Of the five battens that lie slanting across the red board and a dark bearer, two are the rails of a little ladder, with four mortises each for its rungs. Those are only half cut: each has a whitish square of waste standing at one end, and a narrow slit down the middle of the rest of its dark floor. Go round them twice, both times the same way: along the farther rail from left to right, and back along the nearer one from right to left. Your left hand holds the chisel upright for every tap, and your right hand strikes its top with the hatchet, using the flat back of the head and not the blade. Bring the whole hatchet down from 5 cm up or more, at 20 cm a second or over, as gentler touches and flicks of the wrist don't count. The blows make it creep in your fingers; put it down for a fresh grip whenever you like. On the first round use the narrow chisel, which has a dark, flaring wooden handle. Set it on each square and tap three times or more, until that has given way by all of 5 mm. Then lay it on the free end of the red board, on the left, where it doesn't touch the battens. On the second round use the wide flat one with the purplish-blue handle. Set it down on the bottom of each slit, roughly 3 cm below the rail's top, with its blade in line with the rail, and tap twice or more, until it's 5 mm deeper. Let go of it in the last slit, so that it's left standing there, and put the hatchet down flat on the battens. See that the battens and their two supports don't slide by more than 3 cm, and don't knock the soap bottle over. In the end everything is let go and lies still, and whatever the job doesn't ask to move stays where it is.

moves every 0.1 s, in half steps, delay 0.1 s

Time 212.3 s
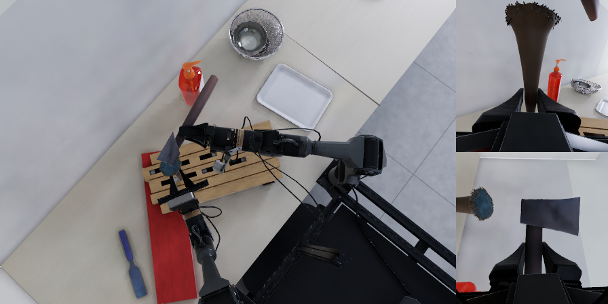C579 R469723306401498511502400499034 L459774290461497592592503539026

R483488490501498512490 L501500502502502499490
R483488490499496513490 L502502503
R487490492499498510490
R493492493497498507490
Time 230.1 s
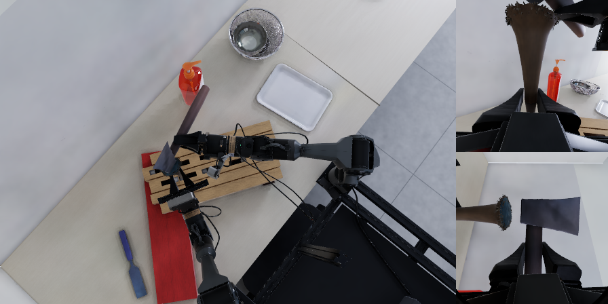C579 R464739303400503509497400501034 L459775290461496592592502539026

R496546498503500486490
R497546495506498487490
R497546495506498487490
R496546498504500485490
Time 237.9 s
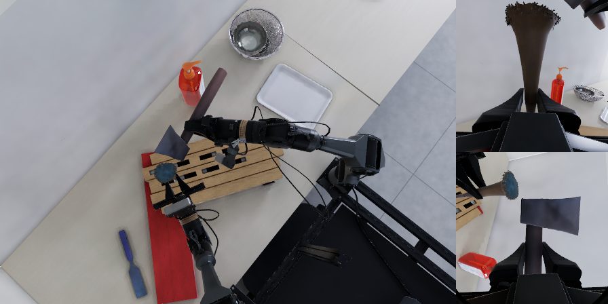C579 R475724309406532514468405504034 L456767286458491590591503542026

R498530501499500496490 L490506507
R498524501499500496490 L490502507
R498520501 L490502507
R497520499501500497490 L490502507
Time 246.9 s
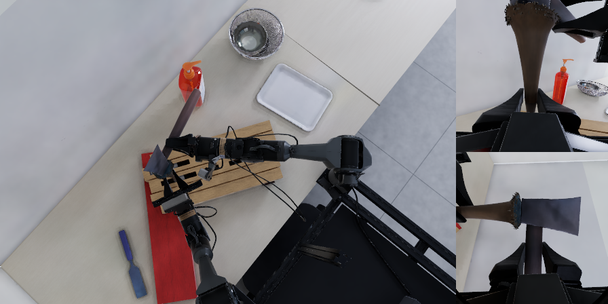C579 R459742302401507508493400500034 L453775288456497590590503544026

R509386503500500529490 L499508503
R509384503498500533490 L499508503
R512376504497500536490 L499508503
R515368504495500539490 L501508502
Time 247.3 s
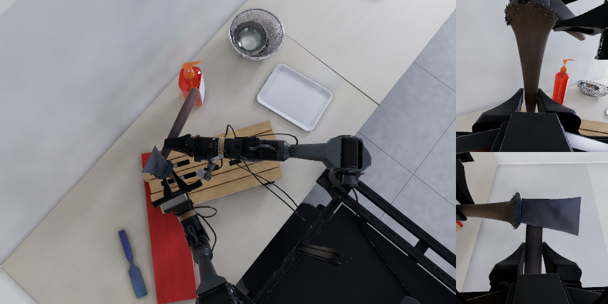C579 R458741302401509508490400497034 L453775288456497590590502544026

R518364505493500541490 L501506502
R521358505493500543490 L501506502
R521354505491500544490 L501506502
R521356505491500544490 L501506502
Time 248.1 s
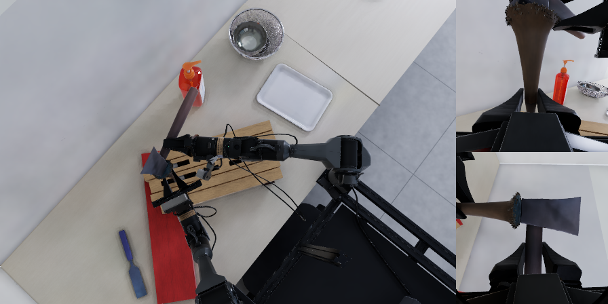C579 R457741302401510507489401495034 L453775288456496590590502544026

R523358506490500546490 L501504502
R522358504490500546490 L501504502
R522358504490500546490 L501504502
R524358503490500546490 L500504500
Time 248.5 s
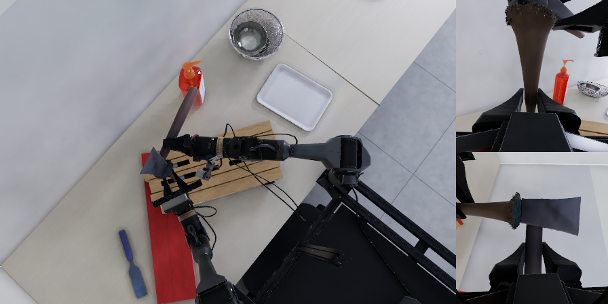C579 R457741302401511507488401494034 L453775288456496590590503544026

R524360503491500547490 L499504498
R524360503491500547490 L499504498
R524360503491500547490 L499504498
R524360503491500547490
R526360502491500547490
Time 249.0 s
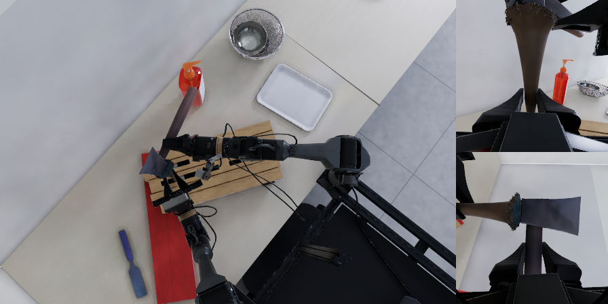C579 R457741302401512508488401494034 L453775289456496590590503544026

R526360502491500547490
R524370500491500544490
R523386502495500539490
R519410499498500533490
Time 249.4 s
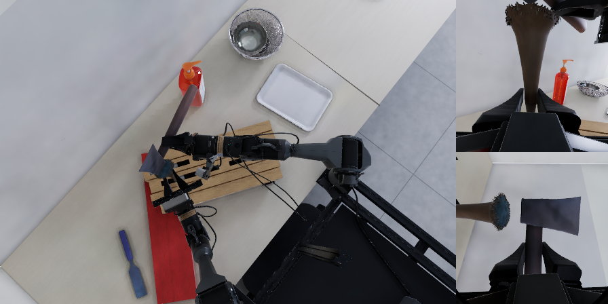C579 R458733302400504508495400497034 L453775289456496590590503544026

R510444501498500523490
R503476501499500513490
hold
R496510501
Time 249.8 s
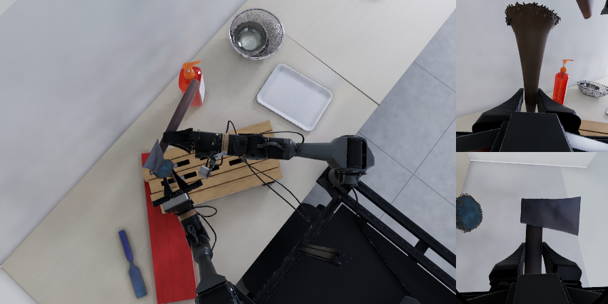C579 R460722301401492508508400498034 L453775289456496590590503544026

R494512502
R494512502
R496512501
R497510502
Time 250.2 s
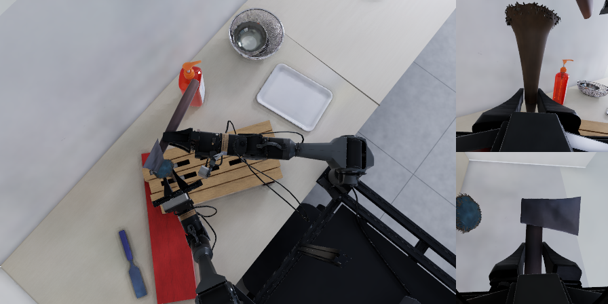C579 R459722301401491508509400498034 L453775289456496590590503544026

R498506501
hold
hold
hold
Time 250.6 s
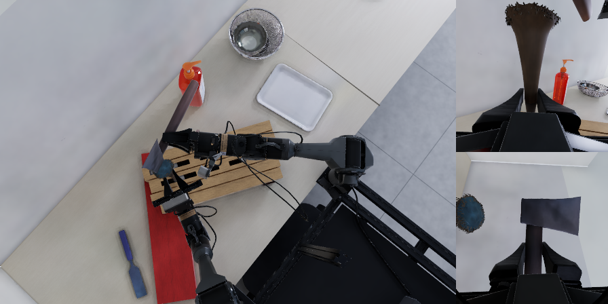C579 R459723302401492508508400499034 L453775289456496590590503544026

hold
R493552500501500490490
R484652501498500468490
R486698500498500458490
R488662501499500462490
R492600498499500477490
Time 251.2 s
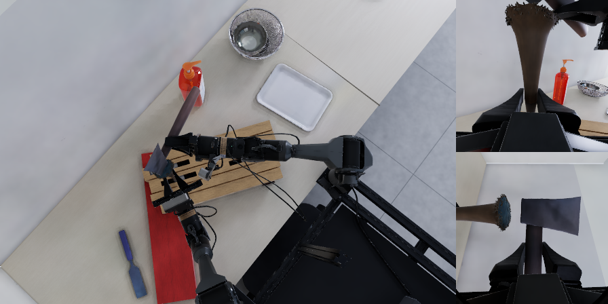C579 R459739302400503508498400501034 L453775289456496590590503544026

R496546498506498487490
R496546498507498486490
R496546498506498484490
R496546498506500484490
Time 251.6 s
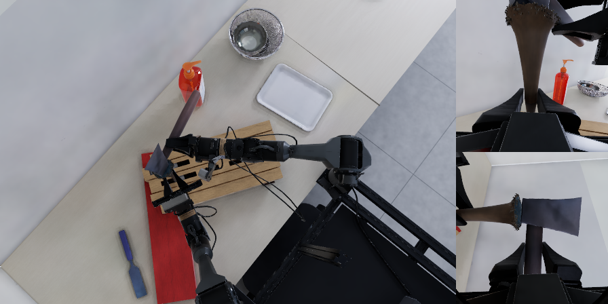C579 R458743302400504508496400503034 L453775289456496590590503544026

R496544498504500485490
R496542498506500487490
R496540498504500488490
R498538497504500488490
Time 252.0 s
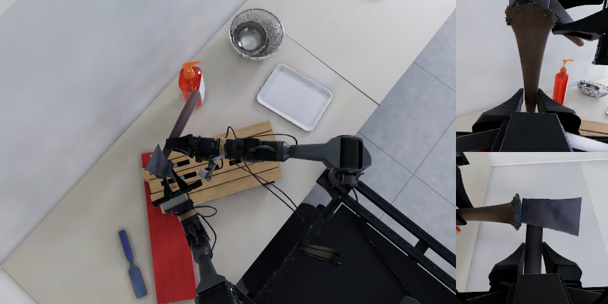C579 R459742302400504508496400502034 L453775289456496590590503544026

R497538499504500488490
R497536499502500489490
R497534499502500489490
R497534499502500489490
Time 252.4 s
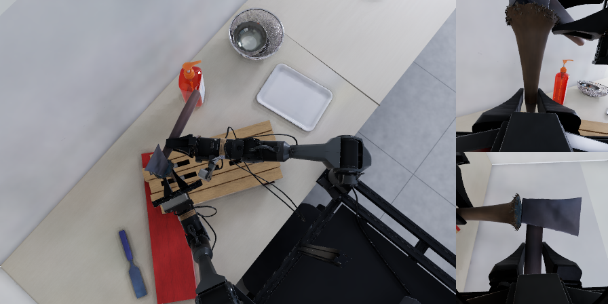C579 R459742302400504508496400501034 L453775289456496590590503544026

R498532501501500490490
R498530501501500490490
R497528499501500490490
R499528498502498492490
R499524498502498492490
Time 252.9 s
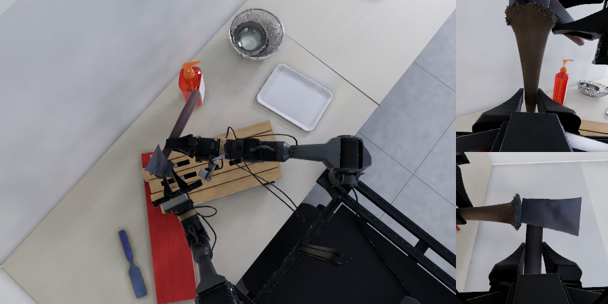C579 R459742302400504508496400501034 L453775289456496590590503544026

R499522498500500493490
R499522498501500494490
R498520501503500493490
R498518501501500494490
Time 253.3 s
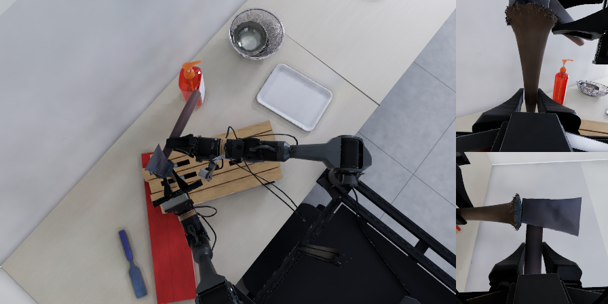C579 R459742302400504508496400502034 L454775289457496590590503544026

R498518501
R497518499
R497516499
R498516501
R498514501
R498514501
R499514498
R499512498
R498512501
R498512501
R498512501
R499512498
R499512498
R498512501
R498512501
R498512501
R499512498
R498484501502500503490
R499456503503500508490
R504410502503500519490
R507366500505500528490
R513344498503500537490
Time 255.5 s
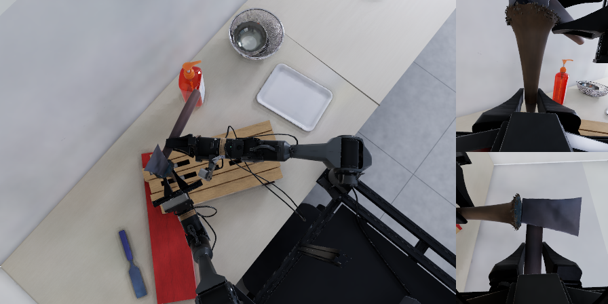C579 R459742302401507508493400500034 L454775289457496590590503544026

R513354498501500538490
R519332499498500547490
R522332500496500548490
R522338500493500548490
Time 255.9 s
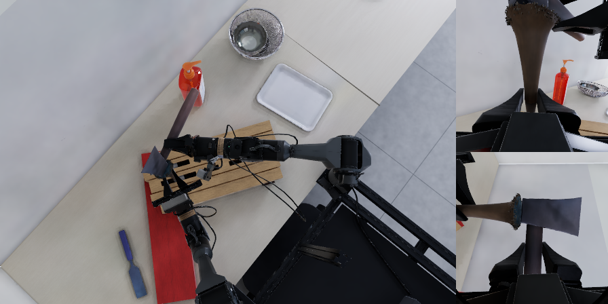C579 R458741301401510507489401496034 L453775288456496590590502544026

R523338502493500548490
R523338502492500549490
R524340500492500549490
R526340502492500549490
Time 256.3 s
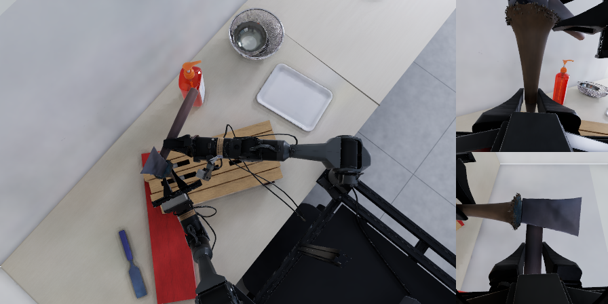C579 R457741301401511507488401495034 L453775288456496590590502544026

R523346502492500549490
R523350502492500549490
R523356502493500548490
R522368500494500545490
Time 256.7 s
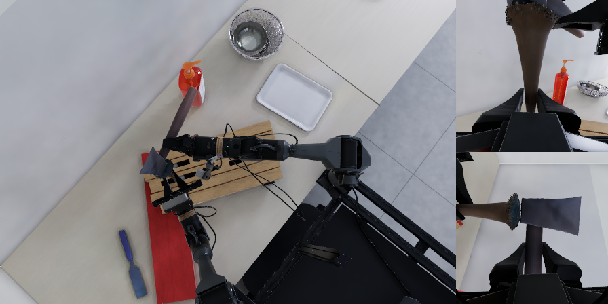C579 R457739302401510508489401495034 L453775289456496590590503544026

R522386500493500541490
R518412498495498532490
R512442499497498524490
R504474499499500513490
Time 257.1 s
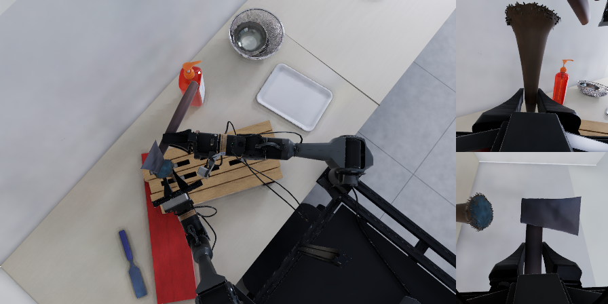C579 R459725302400496508504400499034 L453775289456496590590503544026

R499496498
R496508498
R495510496
R495510496
